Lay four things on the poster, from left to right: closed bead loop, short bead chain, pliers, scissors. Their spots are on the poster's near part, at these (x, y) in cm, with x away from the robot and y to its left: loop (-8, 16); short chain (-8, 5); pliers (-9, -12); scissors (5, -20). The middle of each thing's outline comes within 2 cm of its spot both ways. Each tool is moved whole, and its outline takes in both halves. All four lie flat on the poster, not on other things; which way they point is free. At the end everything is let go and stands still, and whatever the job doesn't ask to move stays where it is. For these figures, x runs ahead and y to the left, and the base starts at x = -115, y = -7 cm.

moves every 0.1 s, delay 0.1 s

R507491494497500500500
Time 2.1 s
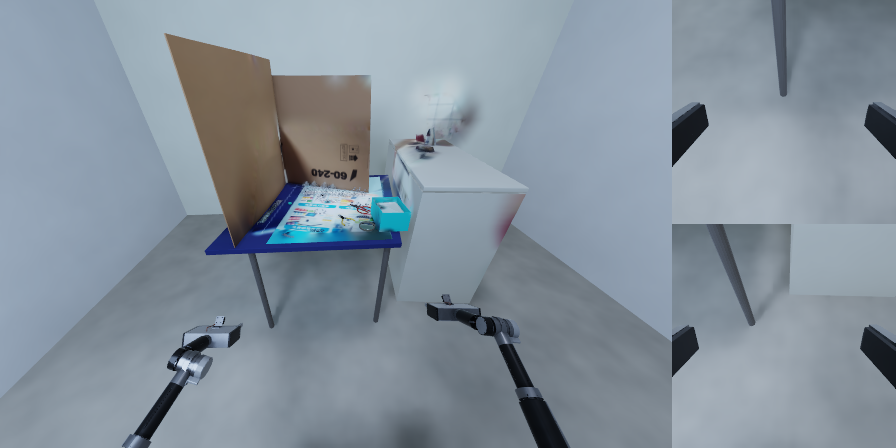C532 R605697396501568574600501498082e608656253 L393703381498567574600502501082e388659236 E500532

R512485486492499499500 L498499502
R522472481489498499500 L498498502
R528463477487498499500 L499499501
R531460476486499499500
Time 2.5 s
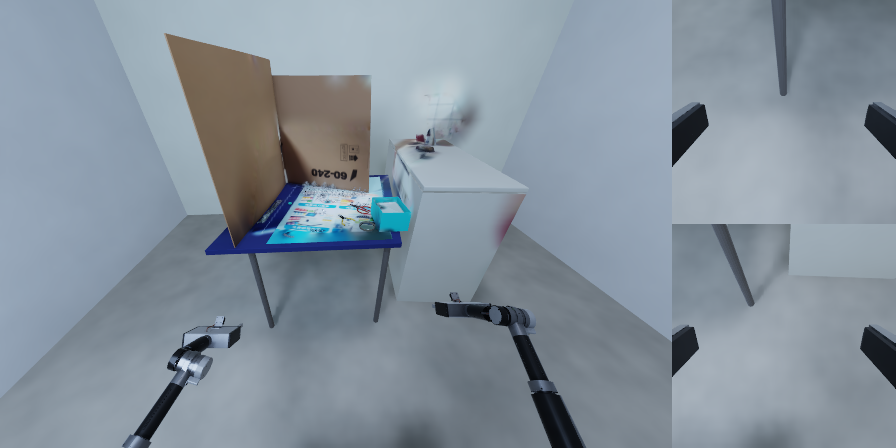C532 R611689389499577563600501499082e613655256 L393703381498568574600502501082e388659236 E500532

R530460476486499499500
R530459477486498499500
R531460477486498499500
R531459477487499499500
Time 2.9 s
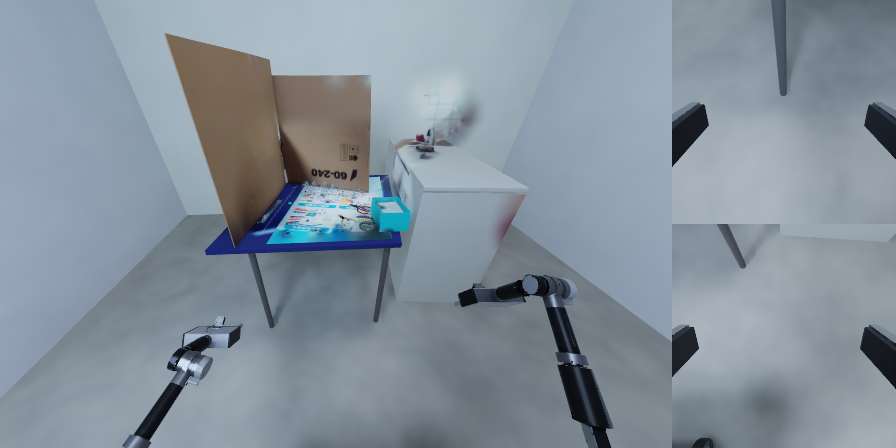C532 R623671378498589545600501502082e624648267 L393703381498568574600502501082e388659236 E500532

R531460477486499499500
R531460477486498499500
R531459477486499499500
R530459477486499499500
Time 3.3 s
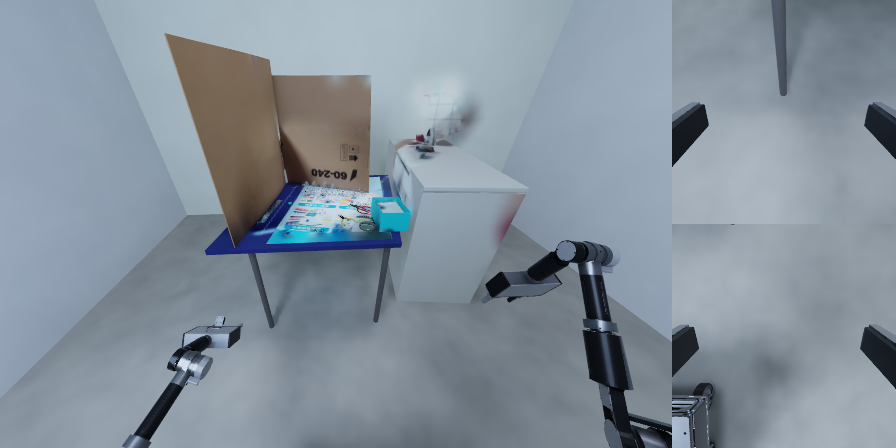C532 R636654367498597526600501503082e635637280 L393703381498568574600502501082e388659236 E500532

R530459477486498499500
R531460476486499499500
R531460476486499499500
R518477487492499500500
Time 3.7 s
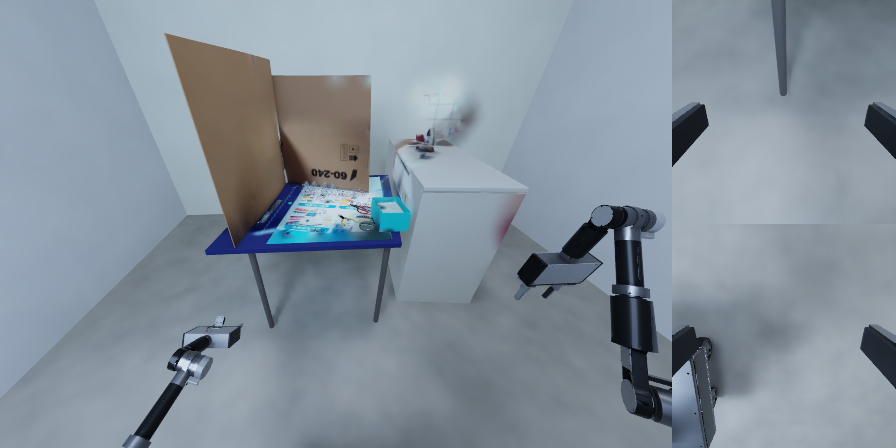C532 R649636357498600505600501505082e644624290 L393703381498568574600502501082e388659236 E500532

R505494498
R500503499
R499503499
R499502499
hold
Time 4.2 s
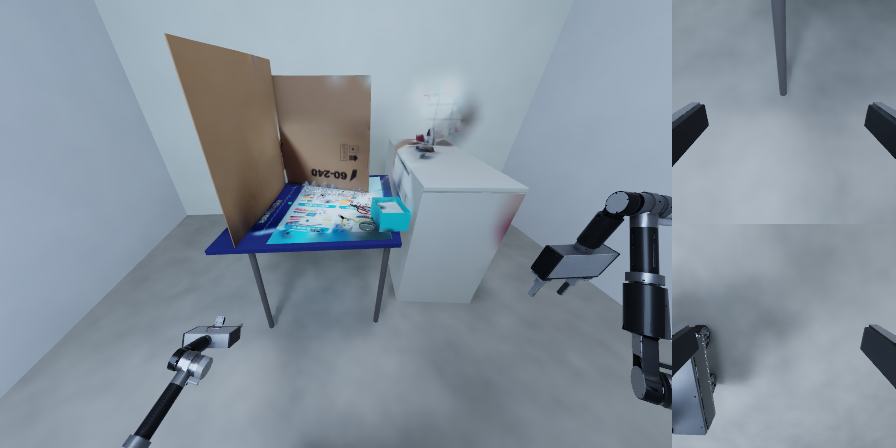C532 R652631356499600502600501505082e647619293 L393703381498568574600502501082e388659236 E500532

hold
B505501503
B509502505
B514503507
B518504509
B519505509
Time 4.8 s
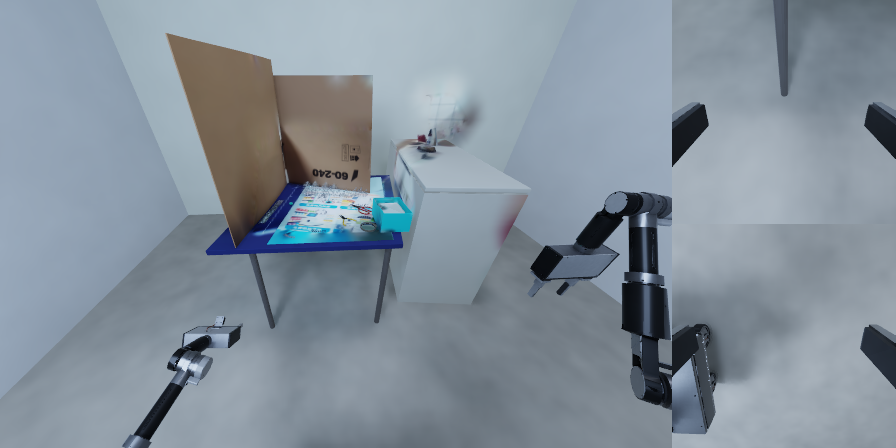C533 R651631358499600501600501507082e647619295 L392703379497568574600502502082e389659234 E500532

B520506510
B520506510
B520506510
B519506510
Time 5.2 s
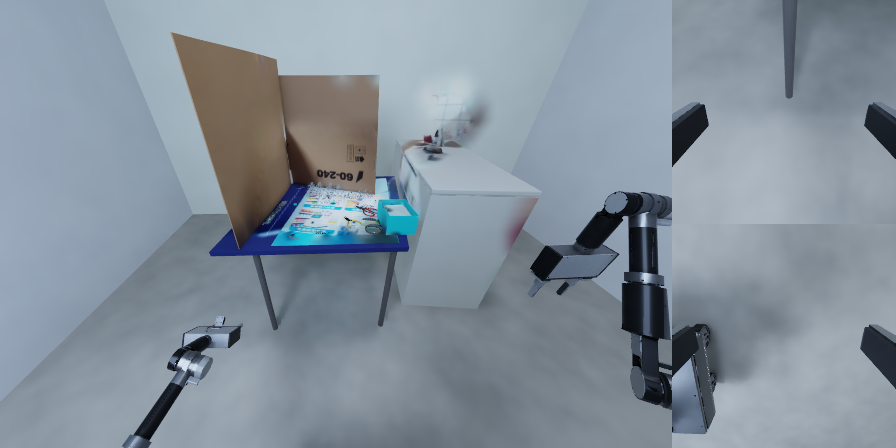C533 R652630358499600501600501507082e648618295 L393702379497568574600502502082e390658235 E500532

B519506510
B519506510
B519506510
B520506510
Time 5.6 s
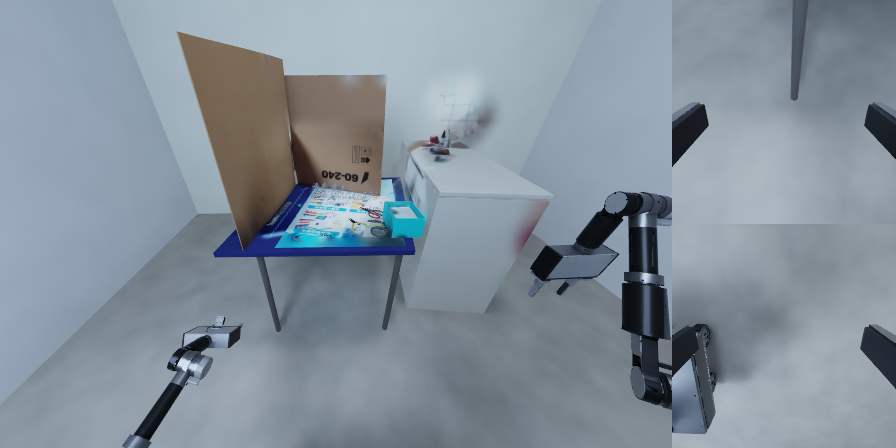C533 R650627356499600501600501506082e646615293 L391699378497568574600502502082e387655234 E500532

B520506509
B520506510
B520506510
B519505510
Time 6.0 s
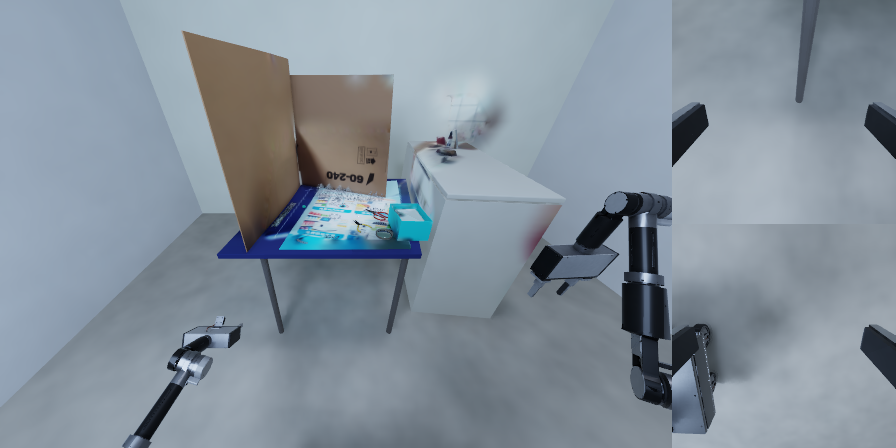C533 R653630351499600501600501505082e647618288 L394702379499568574600502500082e387658234 E500532

B519505510
B519505510
B520506510
B520506509
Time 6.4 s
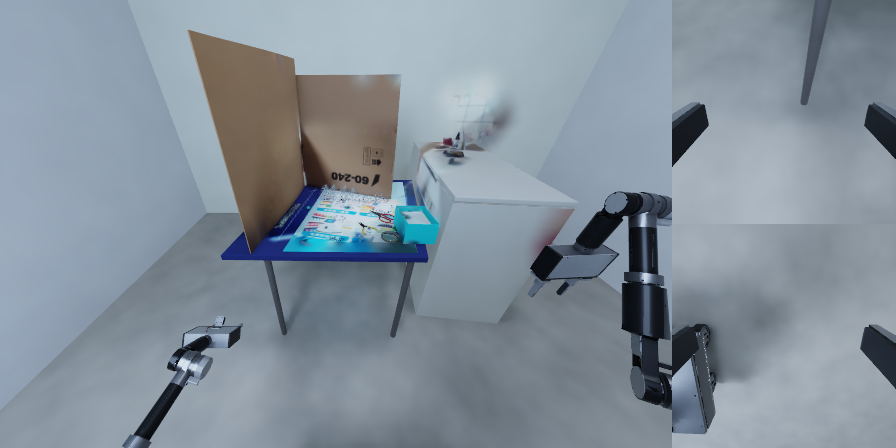C532 R651634354499600501600501507082e647622292 L391706375497568574600502502082e388661230 E500532

B520506510
B520506510
B519506510
B519506510
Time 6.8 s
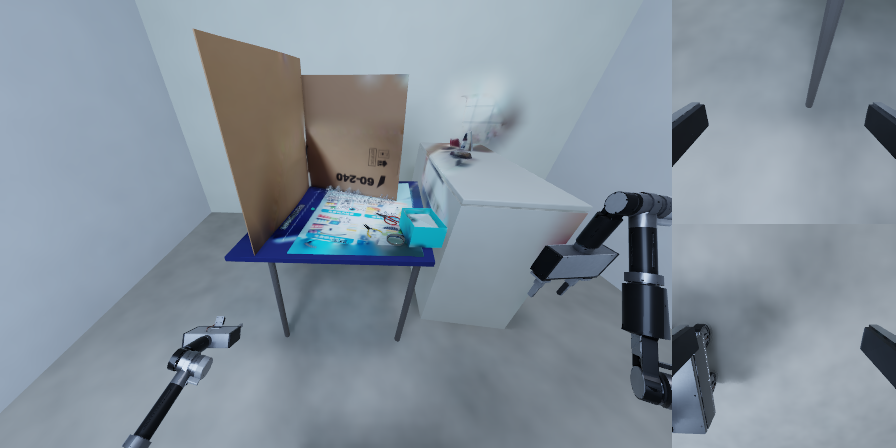C533 R652631359499600501600501507082e648619296 L393703380497568574600502502082e390659235 E500532

B519506510
B520506510
B520506510
B520506510
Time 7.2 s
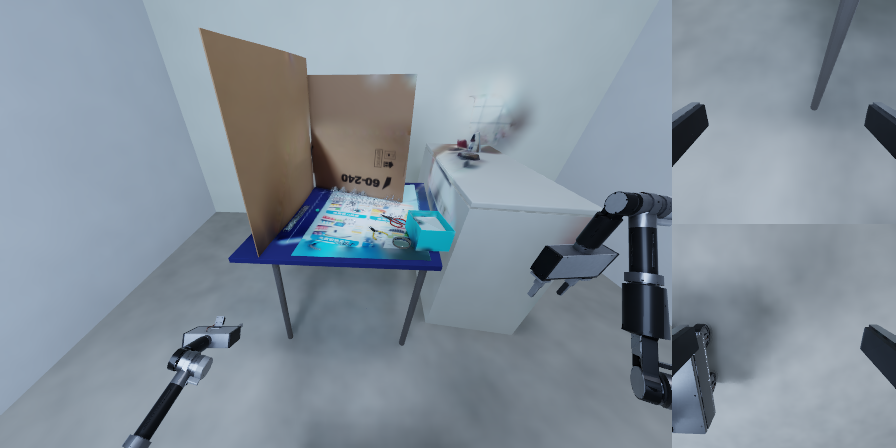C533 R654633356499600501600501507082e650621293 L394705378497568574600502502082e391661233 E500532

B520505510
B520505509
B520505509
B520506510
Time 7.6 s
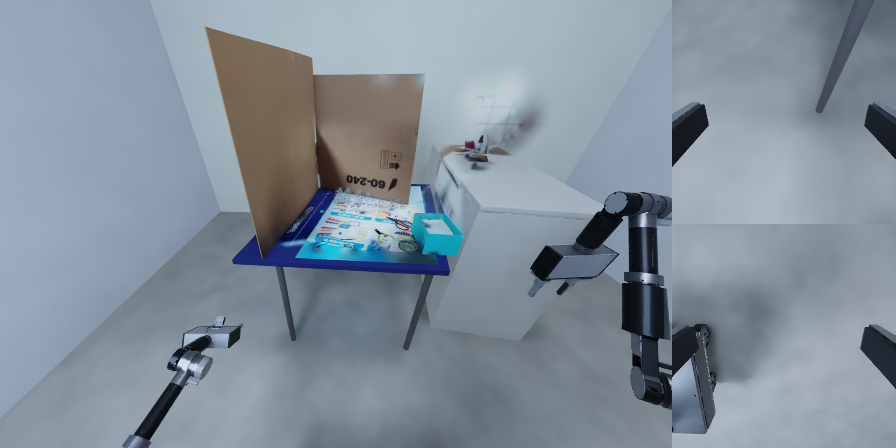C533 R655630354499600501600501506082e650618291 L396702377497568574600502502082e392658232 E500532

B519506510
B519506510
B519506510
B520506510
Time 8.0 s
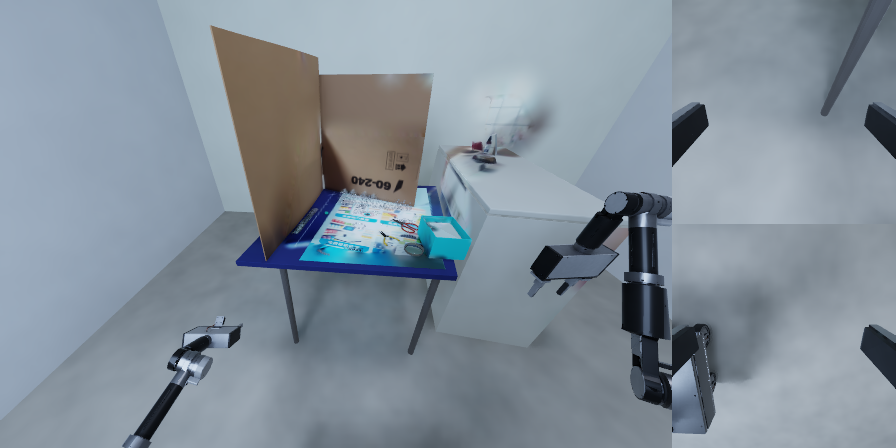C534 R656634356499600501600501508082e652622294 L396706376497568574600502503082e394662231 E500532

B520506510
B520506510
B520505510
B520505510
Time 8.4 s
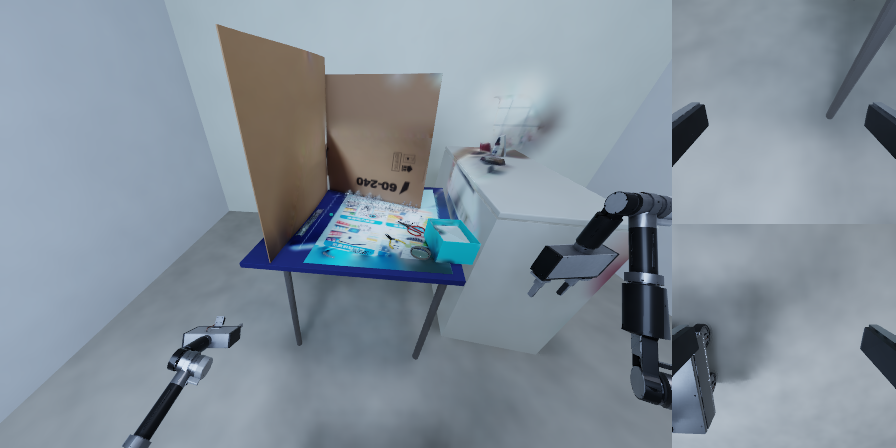C533 R655631356499600501600501507082e651619293 L395702377497568574600502502082e392658232 E500532

B520505510
B520506510
B520506509
B519506509
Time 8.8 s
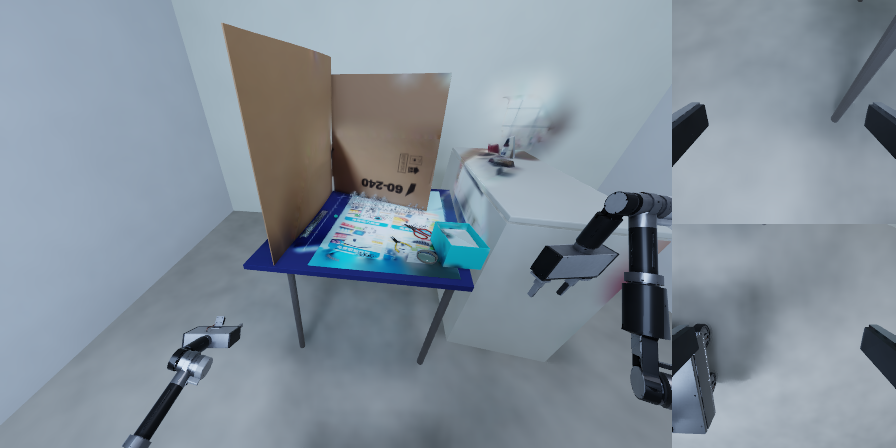C532 R652627357499600501600501506082e647615294 L392699381498568574600502501082e388655236 E500532

B519506510
B519505510
B520505510
B520505510
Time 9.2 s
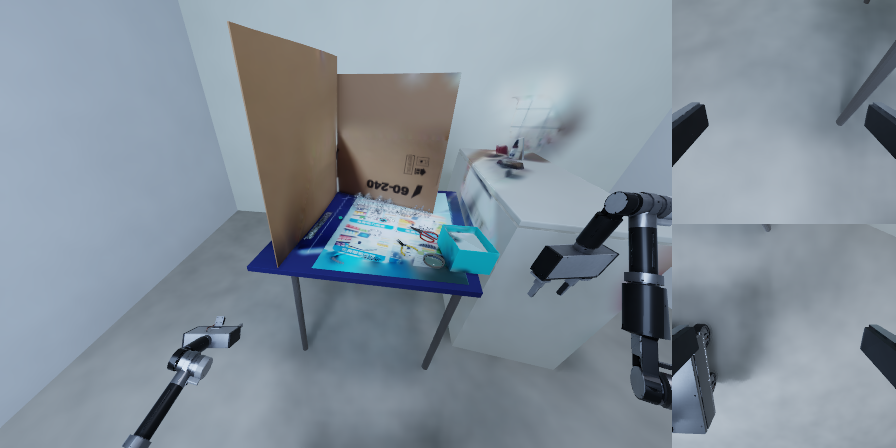C532 R649627355499600501600501507082e645615292 L390699377497568574600502502082e387655232 E500532

B520506510
B520506510
B520506510
B520506510
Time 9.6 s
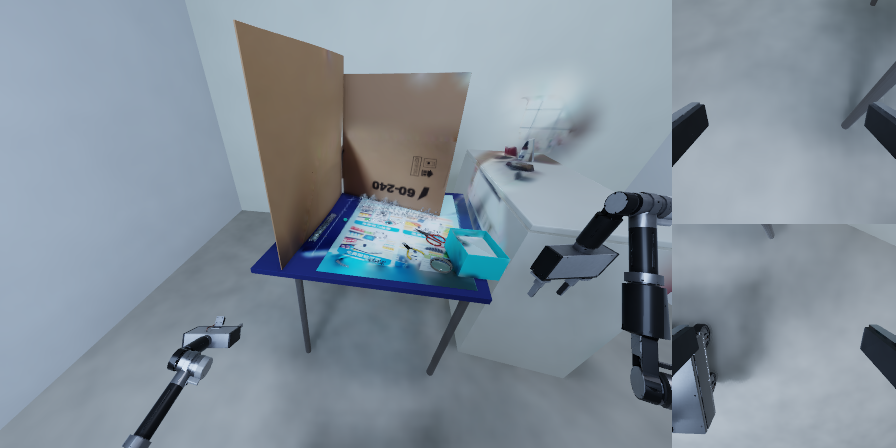C533 R654629357499600501600501507082e650617295 L394701379497568574600502502082e391657234 E500532

B520505509
B520505509
B520505510
B520506510
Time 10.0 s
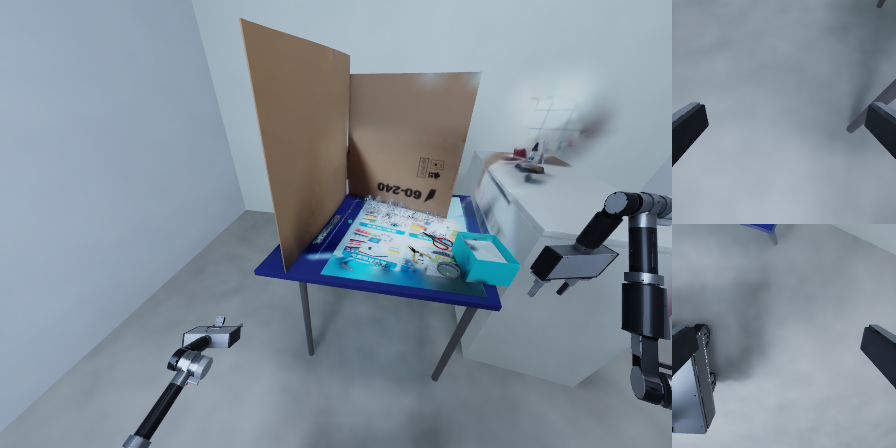C532 R652629359499600501600501507082e648617297 L393701379497568574600502503082e390657234 E500532

B520506510
B520506510
B520506510
B520505510
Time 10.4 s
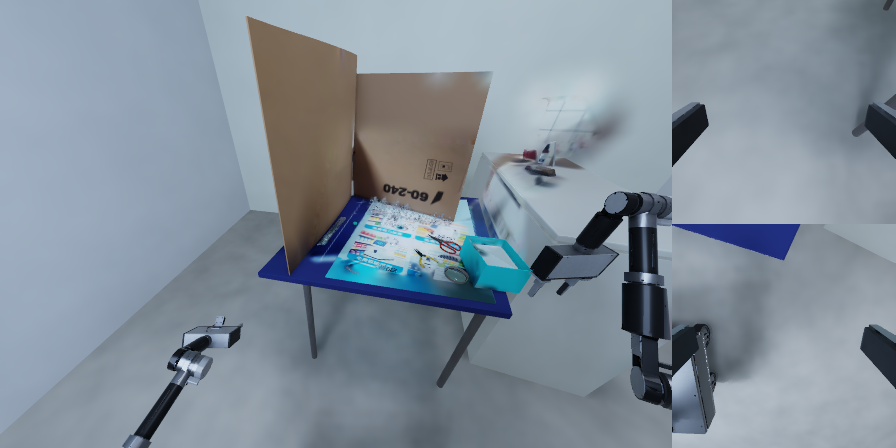C533 R651633355499600501600501507082e647621292 L392705376497568574600502502082e389661232 E500532

B519505509
B519505509
B519505510
B520506510
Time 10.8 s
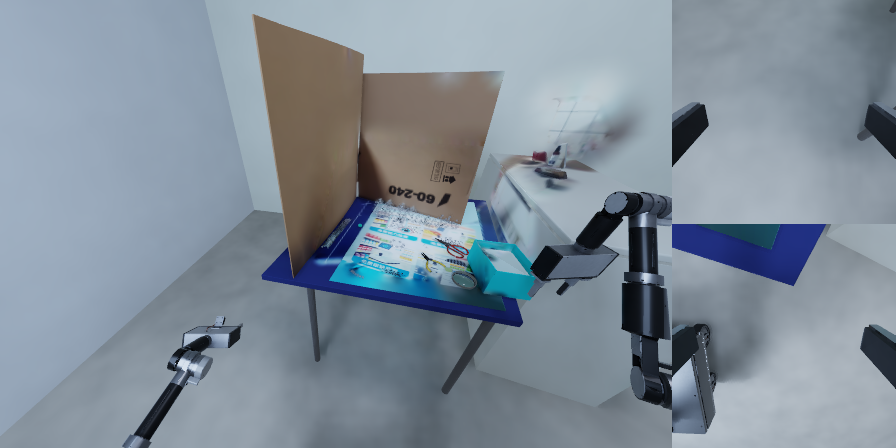C533 R650632355499600501600501506082e645620293 L390704378497568574600502501082e386660234 E500532

B520506510
B520506510
B520506510
B520505510
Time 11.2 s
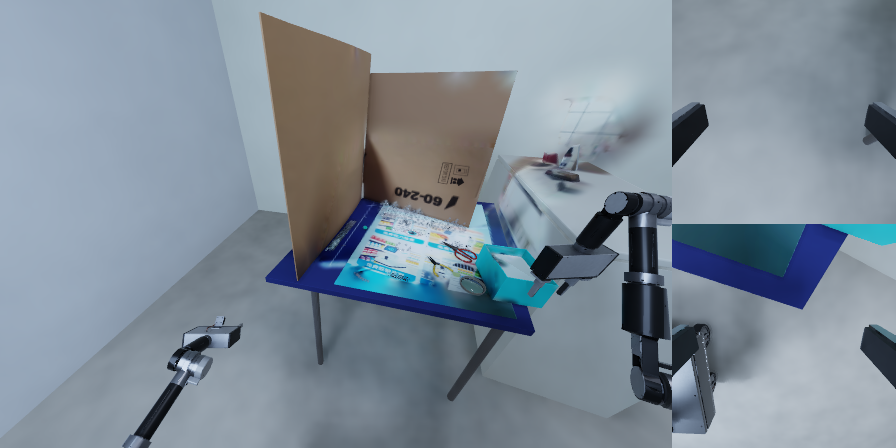C533 R652631352499600501600501506082e647619289 L392703375497568574600502502082e389659230 E500532

B520505510
B520505510
B520505510
B520505509
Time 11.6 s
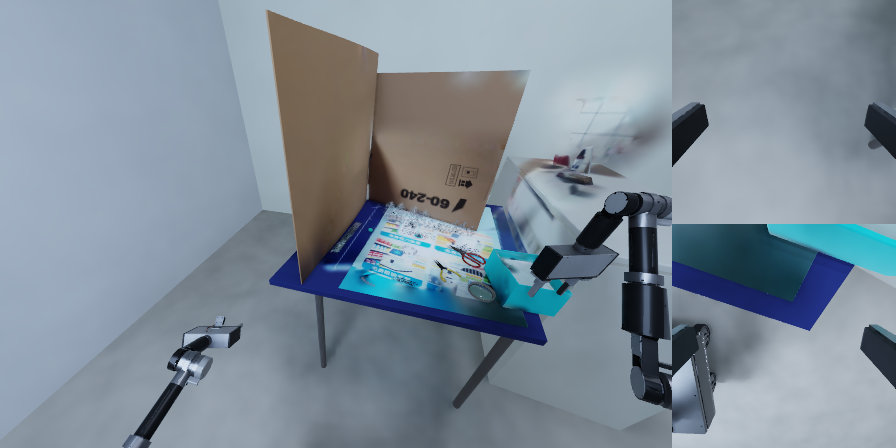C533 R653630356499600501600501507082e649618294 L394702377497568574600502503082e391658232 E500532

B520506509
B520506510
B520506510
B520505510
